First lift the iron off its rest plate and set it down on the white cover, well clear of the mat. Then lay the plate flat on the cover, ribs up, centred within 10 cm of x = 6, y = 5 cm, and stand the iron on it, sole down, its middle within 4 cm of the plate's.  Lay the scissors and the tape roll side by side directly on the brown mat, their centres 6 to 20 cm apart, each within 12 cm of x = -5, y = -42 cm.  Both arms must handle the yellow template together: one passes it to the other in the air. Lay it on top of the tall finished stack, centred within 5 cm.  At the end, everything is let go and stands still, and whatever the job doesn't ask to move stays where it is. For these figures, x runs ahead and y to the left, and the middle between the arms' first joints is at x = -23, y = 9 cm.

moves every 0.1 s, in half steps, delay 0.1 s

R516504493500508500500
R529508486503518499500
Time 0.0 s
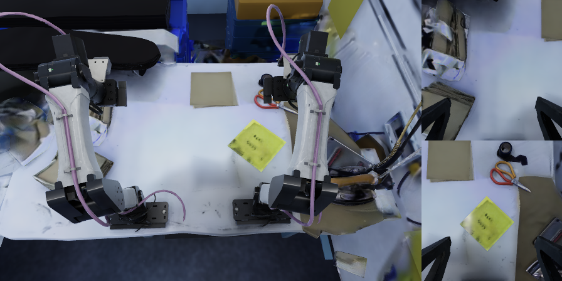C561 R551648372498588547600500504090 L426648365497589545600501505090

R567518469504540500500
R601520455510562497500
R625522443512578496500
R629524439513584495500
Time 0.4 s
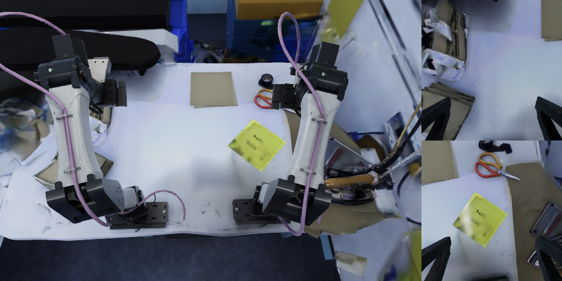C561 R561653366507589545598501483090 L426648365497589545600501505090

R627530433513586495494
R625534428512586492494
R620540420512588492491
R616542414510588491494
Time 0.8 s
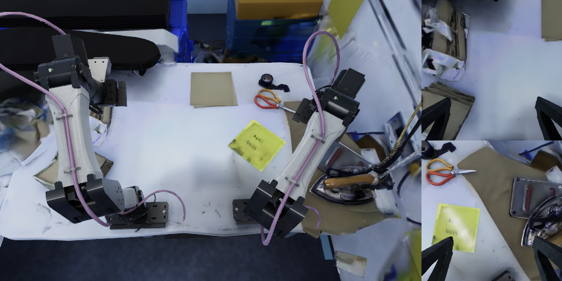C561 R581660354528588538580501440084 L426648365497589545600501505090

R611546405510588491489
R607548397508588490491
R595546401506582490488
R584540407505574489493
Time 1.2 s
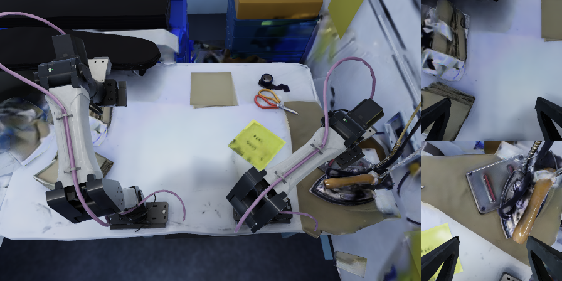C561 R598671337542588522544501410070 L426648365497589545600501505090

R566524434505554489494
R552514452503540488500
R535502478502522490500
R523498490501512492500
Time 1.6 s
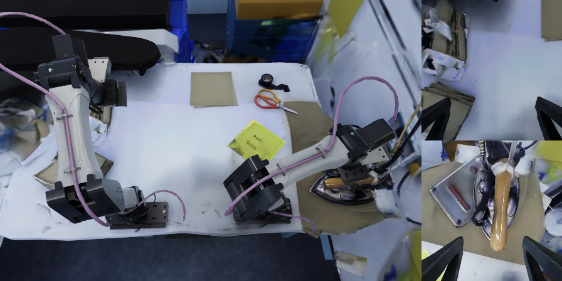C561 R607676326548587509518501402063 L426648365497589545600501505090

R517494496503508493500
R512496496500506494500
R510496496500506496500
R510498496500504496500
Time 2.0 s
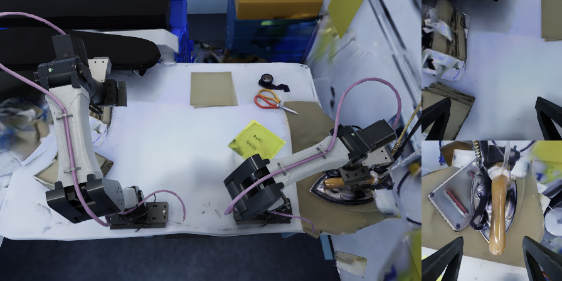C561 R608676326549587509515501401063 L426648365497589545600501505090

R508498497
R505500498
hold
hold
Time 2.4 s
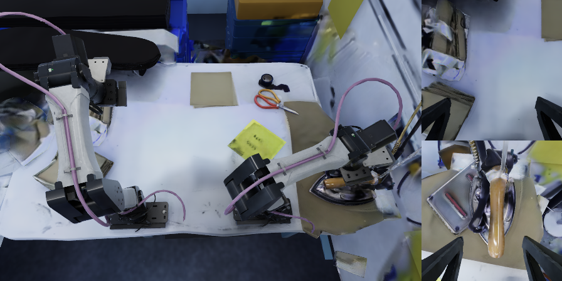C561 R609676326551586508514501401063 L426648365497589545600501505090

hold
hold
R507508499
R515516500
R534540501
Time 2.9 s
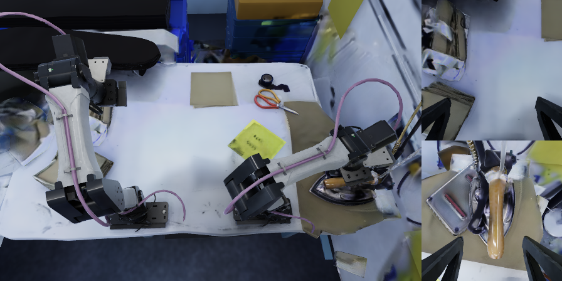C561 R610676325551585508513501401063 L426648365497589545600501505090

R550558503500500500500
R565570505
R576572510504496495500
R572564514506494492500
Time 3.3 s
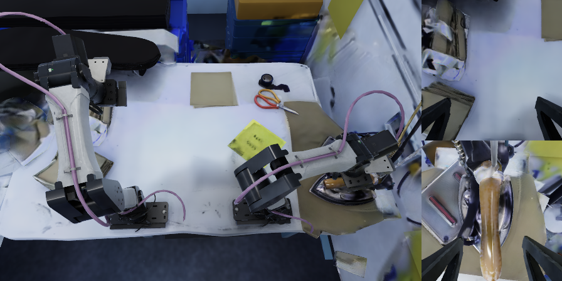C561 R616688323548588503509499400063 L426648365497589545600501505090

R567558517506494490500
R546542519506492490500
R532530517506492490500
R518518514506492492500
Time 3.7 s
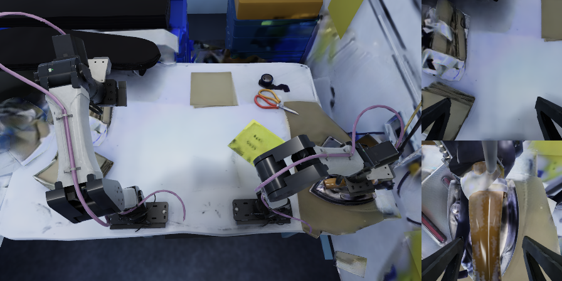C561 R623699324549587504508500400063 L426648365497589545600501505090

R513512512505494493500
R509506510503494497500
R506502511503494499500
R503502510502494501500
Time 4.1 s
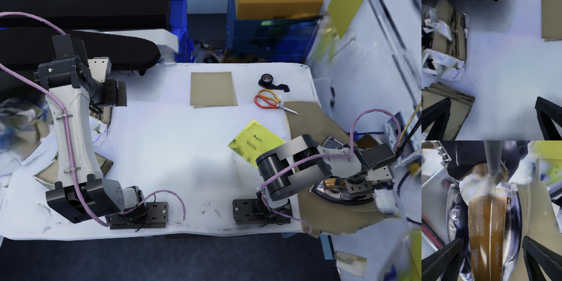C561 R625701324551586505509501400063 L426648365497589545600501505090

R501502509502494501500
R501502509502494501500
R501500509502494501500
R499502508
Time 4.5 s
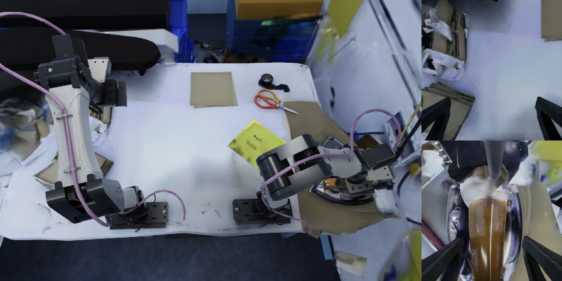C561 R625701324552585505509501400063 L426648365497589545600501505090

R500500506
hold
hold
hold
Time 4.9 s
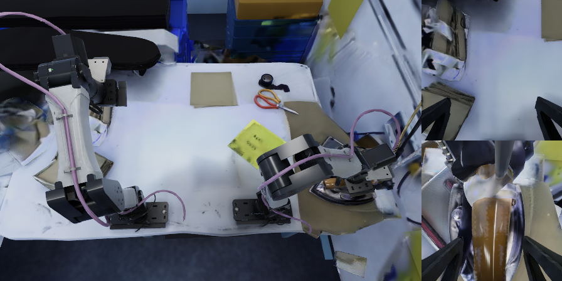C561 R625701325551586507511501401063 L426648365497589545600501505090

hold
R502498501500500500460
R502498501500500500460
R502498501500500500460
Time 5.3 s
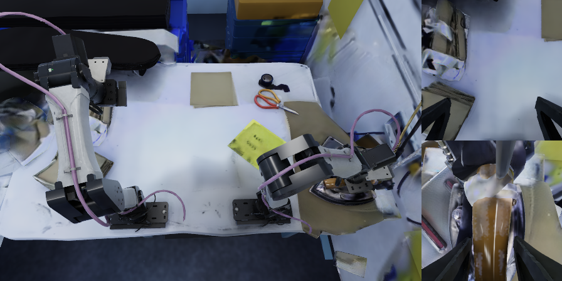C561 R625701325551586507511502401037 L426648365497589545600501505090

R501498498498500499471
R501498498498500499471
R501498498498500499471
R501490498
R501480498
R501456498
R502432496
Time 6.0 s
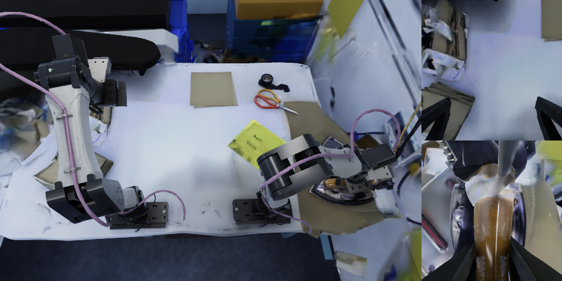C561 R625701325551586507511502401030 L426648365497589545600501505090

R502412496
R509392499501500492490
R521390507505500483490
R535386510508500475490
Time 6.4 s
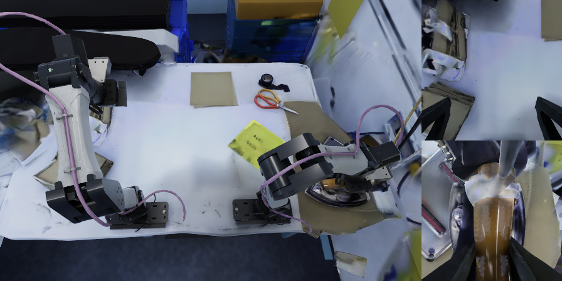C561 R620700323539592503511499401030 L426648365497589545600501505090

R548392515509502467490
R554394516512502461490
R560396518512500460490
R562396517513502458490
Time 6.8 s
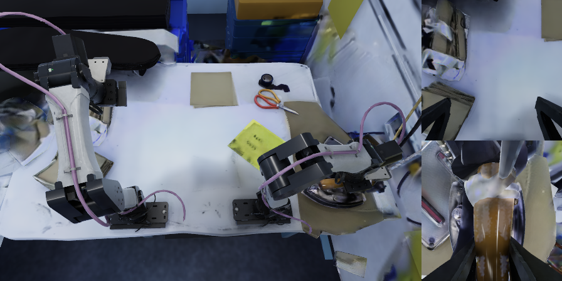C561 R618699323534594502512498401030 L426648365497589545600501505090

R562398517513502458490
R561396519513502458490
R562398517513502458490
R564402518514502456490
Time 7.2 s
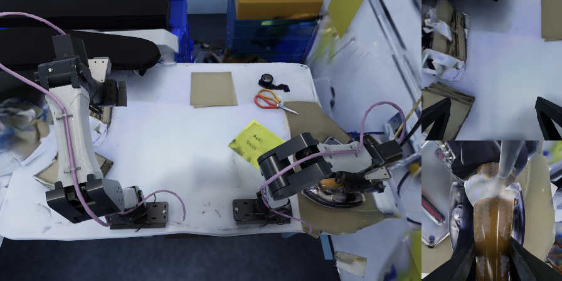C561 R617698322533594502512498401030 L426648365497589545600501505090

R566410519513502458490
R561428519512500461490
R552452515508500471490
R541476510507500479490
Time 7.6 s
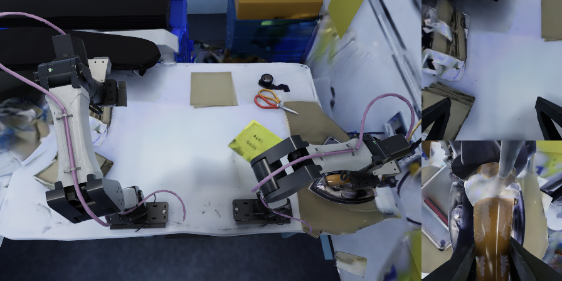C561 R620690323542591504511499401030 L426648365497589545600501505090

R531486508504500484490
R529488508503500486490
R528488510503500486490
R529488508503500486490
R527490507503500486490
R527490507503500486490
R527490509503500486490
R527490509503500486490
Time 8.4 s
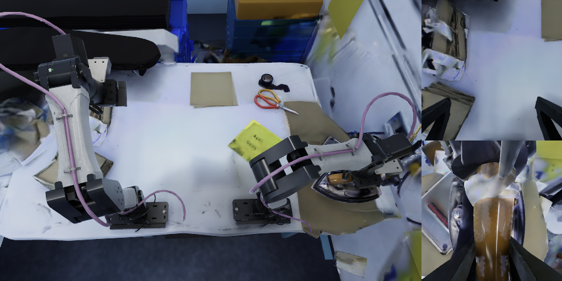C561 R622688324545589505511500401030 L426648365497589545600501505090

R526490506503500486490
R526490506503502488490
R526490506503500488490
R526490506503500488490
R526490506503500488490
R525490508503500488490
R525490508503500488490
R526490506503502486490
R526488506505500487490
R526486506505500487490
R525486508505500487490
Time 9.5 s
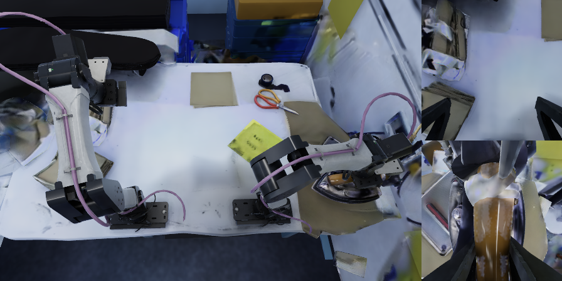C561 R622688324545589505511500401030 L426648365497589545600501505090

R523486512505500487490
R514486523505496487490
R505486535503492488490
R480484565503482488490
R456480596503472488490
R434476618504466491490
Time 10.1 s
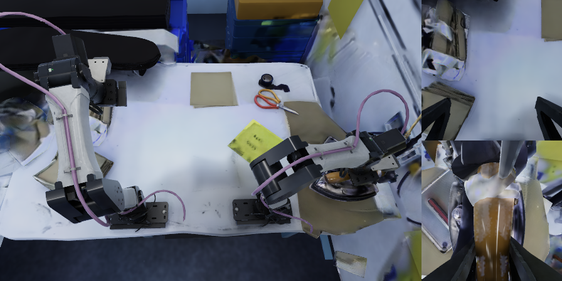C561 R620689326545589504515497401030 L426648365497589545600501505090

R421470623506464492490
R417468617503466493490
R418472605499472493490
R418472589497474492490
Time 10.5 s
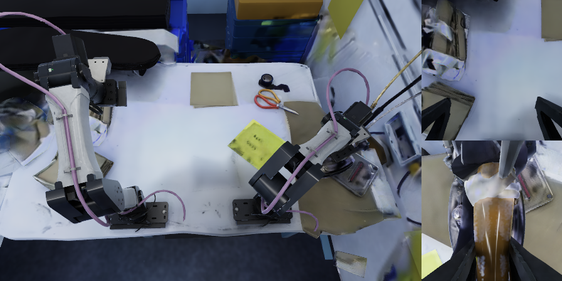C561 R604690350540590517543498410030 L426648365497589545600501505090

R419470581495476491490
R420468573496478490490
R419468570498478488490
R412470561499478487490
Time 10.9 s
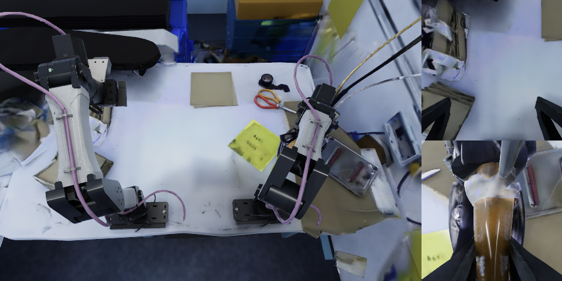C561 R587690363534591523561497420030 L426648365497589545600501505090

R403472551499476487490
R396476537499476487490
R390480526498476488490
R389482522499476487490
